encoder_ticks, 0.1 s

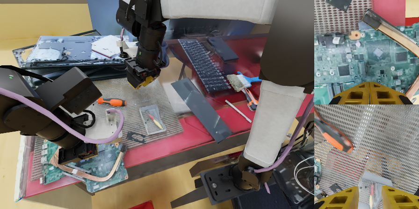R joints 32 114 94 -67 -7 6, 317 -113 102, -2 13 -99, 45 -88 -12, 25. L joints -58 97 57 -36 10 29, 157 41 45, -2 -30 -96, -100 -4 3, 0. Camera -21 -29 463, 55 -25 -79, -26 -96 13
2417,3340,3116,1284,1967,2114,25,1394,3153,2701,1635,2161,2374,0

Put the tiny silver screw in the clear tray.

2458,3373,3154,1251,2026,2000,24,1400,3137,2654,1701,2145,2342,0
